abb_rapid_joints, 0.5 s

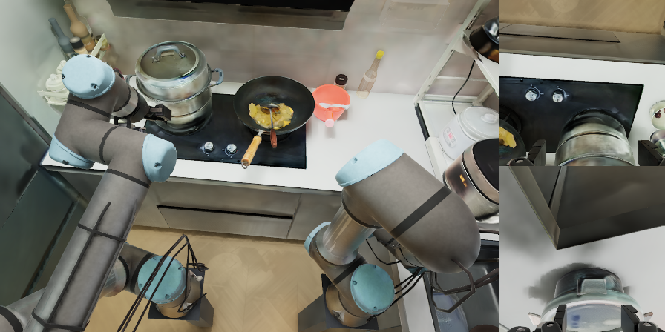R joints 38 -92 158 -193 -69 -25, 409 -436 97, 62 -23 -75, 34 94 0, 54. L joints 73 -126 111 -102 -82 -16, 373 343 424, 47 1 -88, -2 100 -1, 87. Camera -162 49 1031, 55 1 -84, 4 -100 1
T_ROB_R: MoveAbsJ [38.0,-92.1,157.9,-193.1,-69.4,-24.8], vmax, fine, tool0;
T_ROB_R: g_MoveTo 54.4;
T_ROB_L: MoveAbsJ [73.1,-125.9,111.3,-102.5,-82.1,-16.2], vmax, fine, tool0;
T_ROB_L: g_MoveTo 87.4;

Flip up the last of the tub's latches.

T_ROB_R: MoveAbsJ [39.0,-78.3,158.8,-207.9,-69.9,-24.0], vmax, fine, tool0;
T_ROB_R: g_MoveTo 54.1;
T_ROB_L: g_MoveTo 87.5;
